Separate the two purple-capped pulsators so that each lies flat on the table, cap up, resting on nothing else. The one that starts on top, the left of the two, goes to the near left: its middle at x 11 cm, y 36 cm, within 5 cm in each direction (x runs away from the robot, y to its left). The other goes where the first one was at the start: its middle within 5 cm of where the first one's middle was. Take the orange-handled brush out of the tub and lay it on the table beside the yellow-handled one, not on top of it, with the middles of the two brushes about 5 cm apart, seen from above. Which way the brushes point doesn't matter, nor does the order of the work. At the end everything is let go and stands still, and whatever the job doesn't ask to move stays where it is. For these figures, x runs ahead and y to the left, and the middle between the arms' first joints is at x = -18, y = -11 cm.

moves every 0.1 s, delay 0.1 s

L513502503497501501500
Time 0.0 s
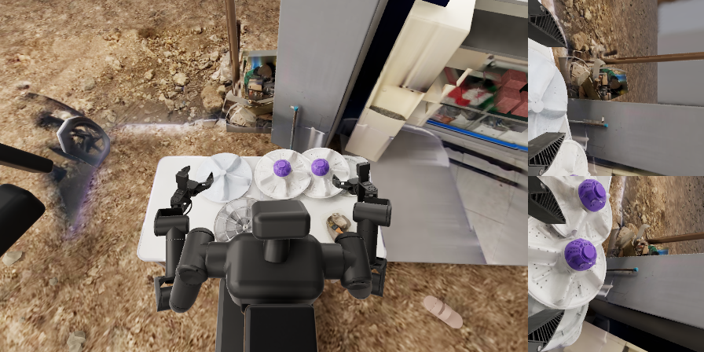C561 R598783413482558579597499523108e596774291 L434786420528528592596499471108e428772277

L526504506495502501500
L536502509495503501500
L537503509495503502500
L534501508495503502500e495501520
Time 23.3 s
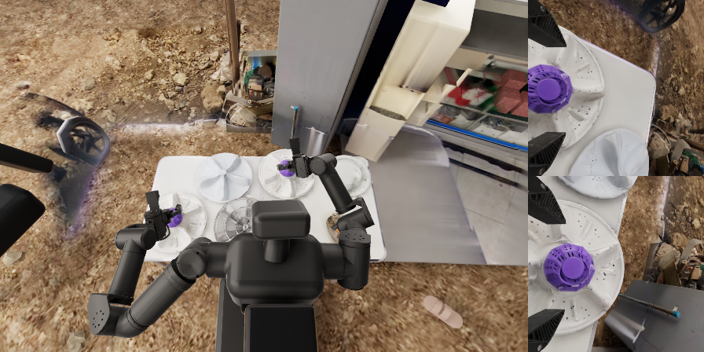C561 R540808438487583554597499526108e590757341 L393804375485576563597500523108e399735256

R522497471495496498500
R522497472495496498500e530491490
R523498472495496498500e534487490
R526499472496496496500
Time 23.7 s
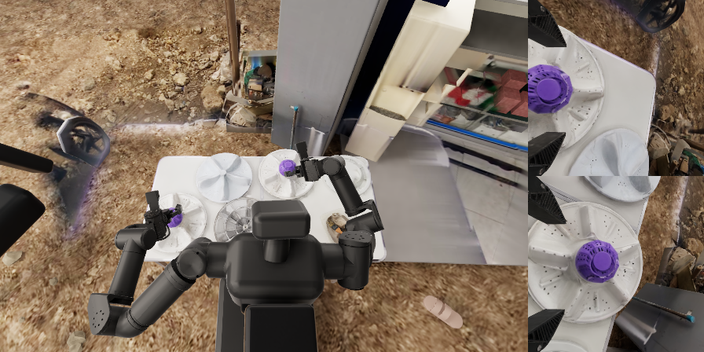C561 R546806428485587547595499531108e597756338 L393804375485576563597500523108e399735256

R523499471496496497500
R522500470495496497500
R523499471495496497500e532480490
R522498471495496498500e535474490
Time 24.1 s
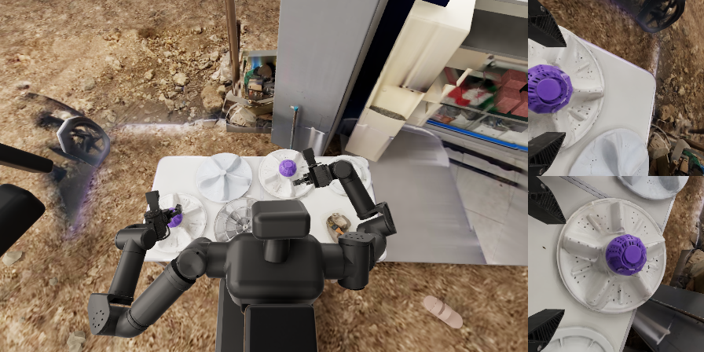C561 R557806414487591539593498537108e609752333 L393804375485576563597500523108e399735256

R525498471495496496500
R522499471495495497500
R522499471495495497500
R522499470495496497500e526474488
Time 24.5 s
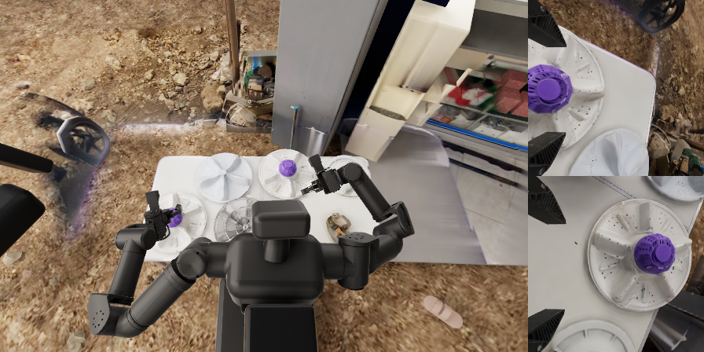C561 R565806404488594532590497543108e619745330 L393804375485576563597500523108e399735256

R522499471495496497500e526470488
R524498471495495496500
R522498470495495497500
R521499470495496498500
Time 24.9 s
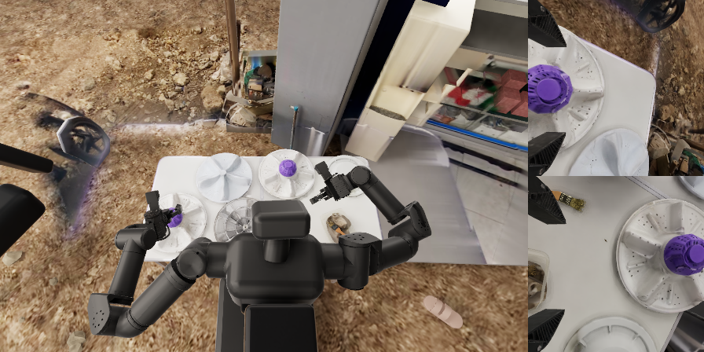C561 R575806390491597522587497549108e629735324 L393804375485576563597500523108e399735256

R521499470494496498500e516475486
R521499470494495497500e516472487
R523498472496495496500
R522498470495496497500
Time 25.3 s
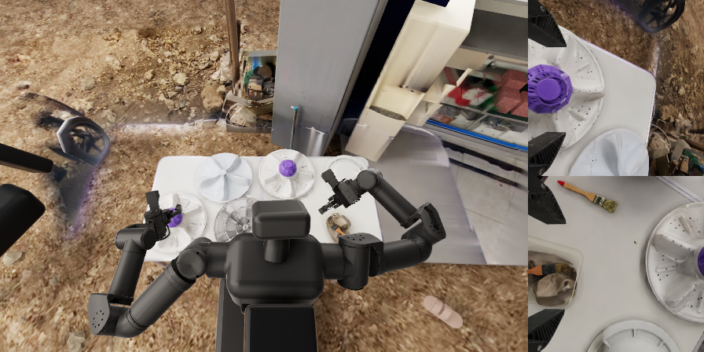C561 R584807378493599513584499555108e635727318 L393804375485576563597500523108e399735256

R522499469495496497500
R522499471495495497500
R521502470495495497500
R520505472496496497500e508475484
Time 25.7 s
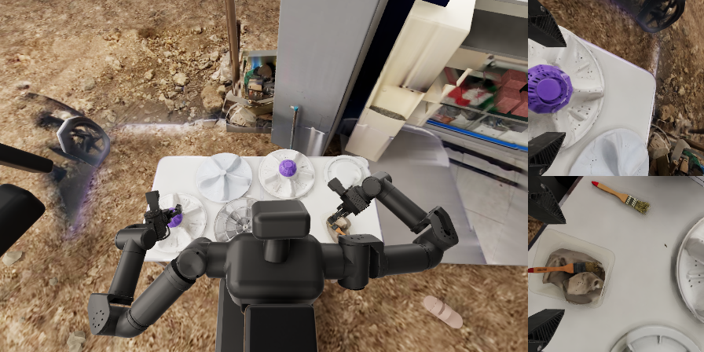C561 R593807366496600505580500560108e639720312 L393804375485576563597500523108e399735256

R516505474496497498500e507476486
R513503481497498498500
R509506489
R506509490
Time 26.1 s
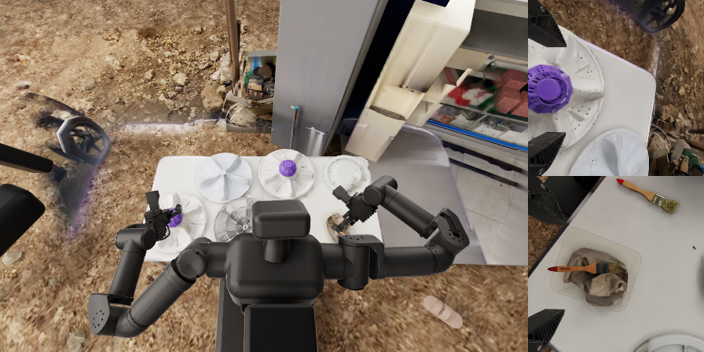C561 R600809357499600501578500563108e641713307 L393804375485576563597500523108e399735256

R504509489
R503507491
R503506493
R503505494
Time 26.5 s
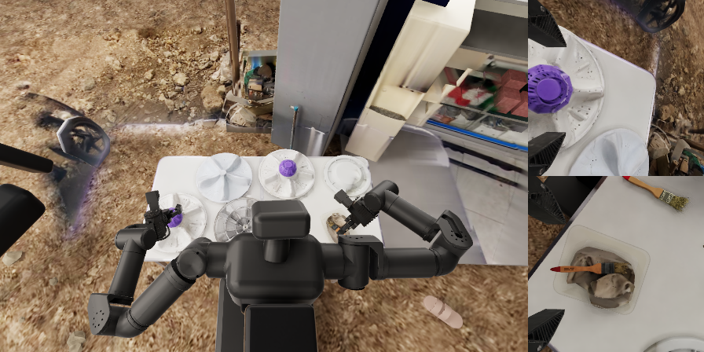C561 R602813354499600501578500563108e642710304 L393804375485576563597500523108e399735256

R502505494499499500500
R502505494
R502505495
R501502497
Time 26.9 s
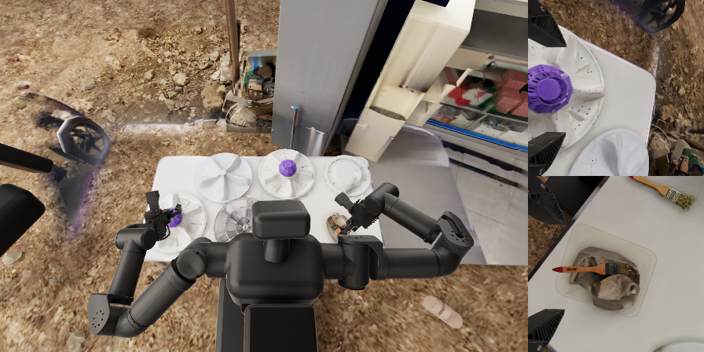C561 R603815352499600500578501563108e642709303 L393804375485576563597500523108e399735256

hold
hold
hold
R499506500500500500460
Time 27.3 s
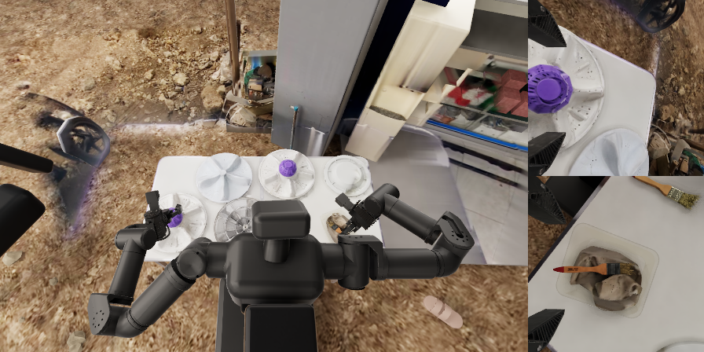C561 R604815352499600500578501563108e642709303 L393804375485576563597500523108e399735256

R499512501500501500460
R499518501500501500460
R500521501500501499460
R499521500500502500463
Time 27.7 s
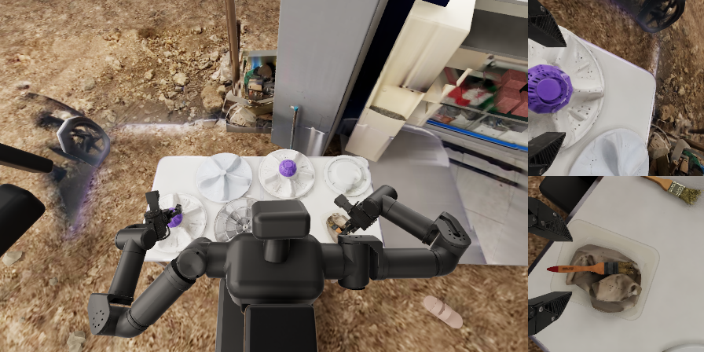C561 R603819352499600500578500563071e642711304 L393804375485576563597500523108e399735256

R498519499500501500473
R500515499500501500485
R499511499500500500495
R500509500
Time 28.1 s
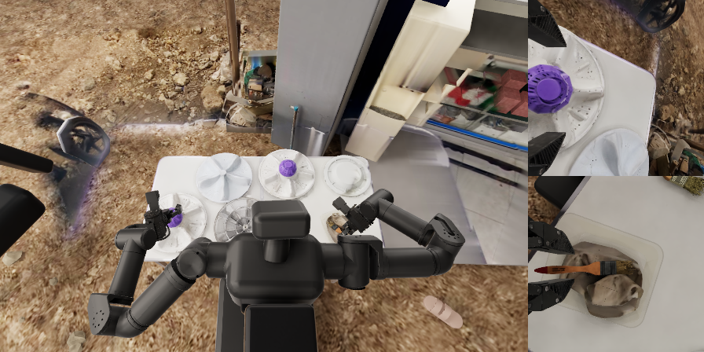C561 R603827353500600501579500561036e641716305 L393804375485576563597500523108e399735256

R499508500
R499508500
R499508500
R499508499
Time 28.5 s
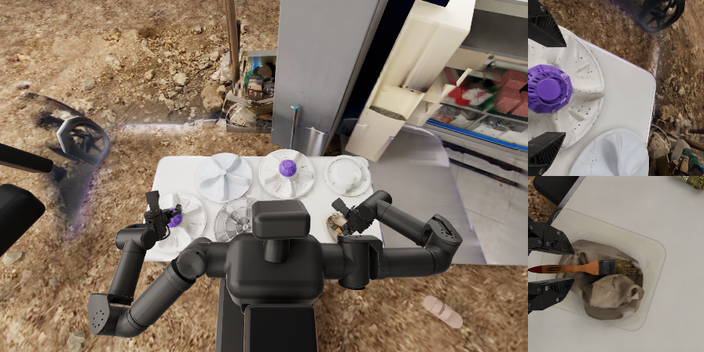C561 R603830353500600501579499562035e641718305 L393804375485576563597500523108e399735256

R500507500
R500504500
hold
hold
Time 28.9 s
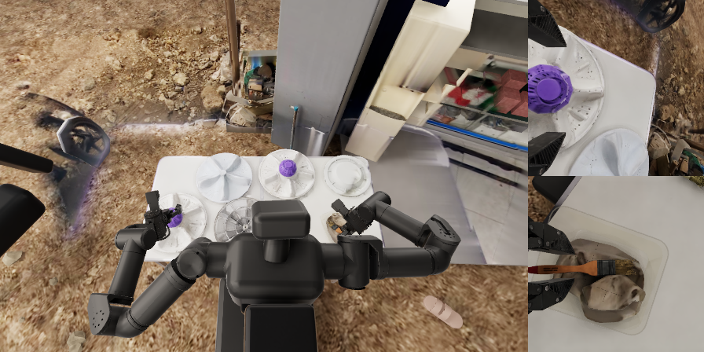C561 R603832353500600501579500562035e640719306 L393804375485576563597500523108e399735256

hold
R500500500500501500465
R500500500500501500465
R500500500500500500475
R500500501500500500490
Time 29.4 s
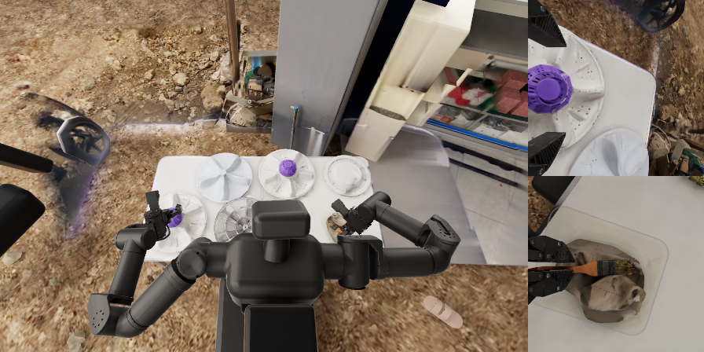C561 R603832352500600500579500561011e640718305 L393804375485576563597500523108e399735256

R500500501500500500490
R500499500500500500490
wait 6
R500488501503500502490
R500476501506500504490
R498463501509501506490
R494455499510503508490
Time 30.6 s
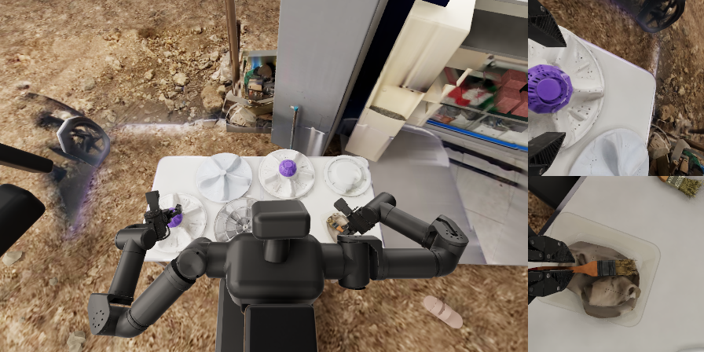C561 R603827353497600505579500561011e642713303 L393804375485576563597500523108e399735256

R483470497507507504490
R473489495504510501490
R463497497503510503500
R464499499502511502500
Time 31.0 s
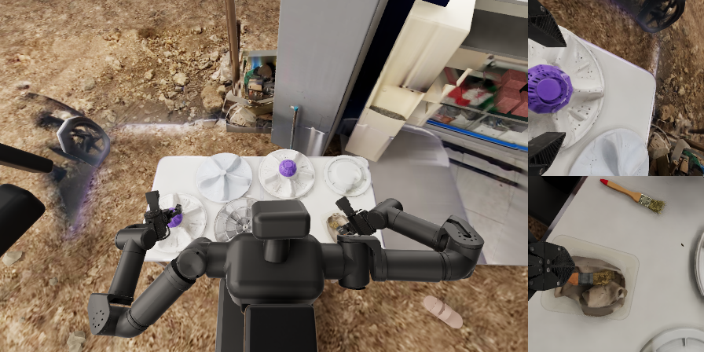C561 R594815352491598517586499551000e643699297 L393804375485576563597500523108e399735256

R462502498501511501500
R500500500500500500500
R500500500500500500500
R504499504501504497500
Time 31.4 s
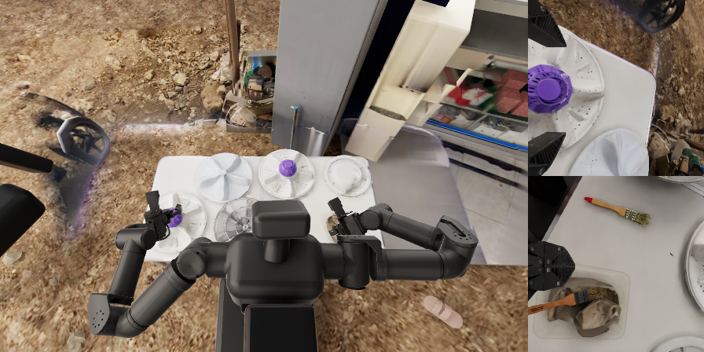C561 R587815352492598519590499543000e643704299 L393804375485576563597500523108e399735256

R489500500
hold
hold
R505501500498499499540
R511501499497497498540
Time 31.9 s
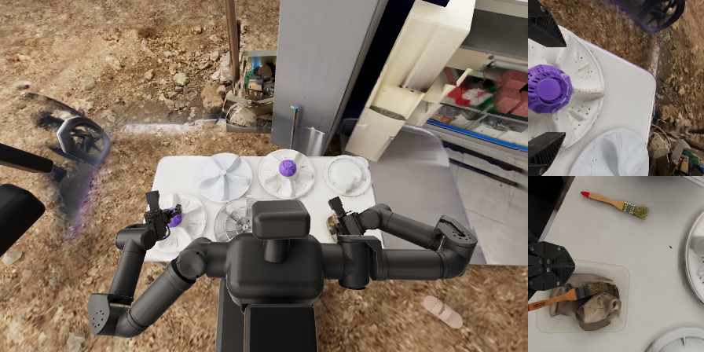C561 R586815352493598520591498541000e643705299 L393804375485576563597500523108e399735256

R517500502496495498538
R520500502495494498519
R522500504495495497508
R519500503495495497500
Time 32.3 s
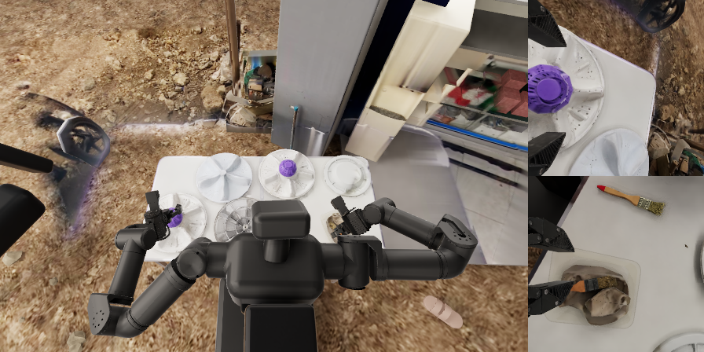C561 R593815350495599510587499549043e643705300 L393804375485576563597500523108e399734256

R515500503497496498500
R509500504499498499500
R508500502498498499500
R508500502498497499500
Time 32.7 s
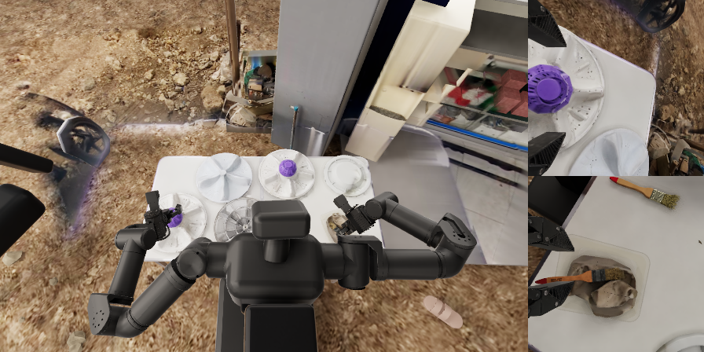C561 R598816350497600505585500553044e642707301 L393804375485576563597500523108e399734256

R509500503499498498500
R508500502498498498500
R508500502498498499500
R507500503499498499500
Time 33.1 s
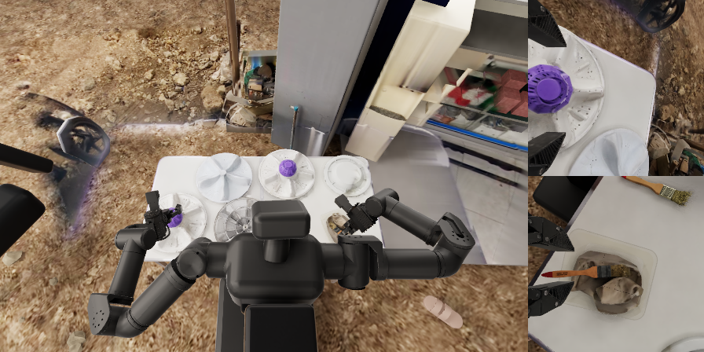C561 R601816350499600501583500556044e642708302 L393804375485576563597500523108e399734256

R506500502
R502500502
R501500502
R501500502
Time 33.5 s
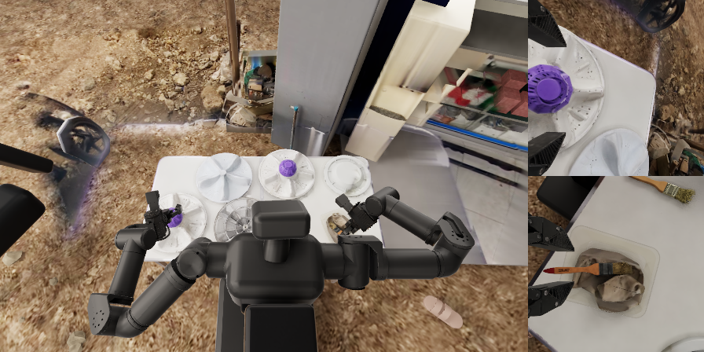C561 R603816350500600501582500557044e642708303 L393804375485576563597500523108e399734256

R501500502
hold
hold
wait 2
R501506500499500500490
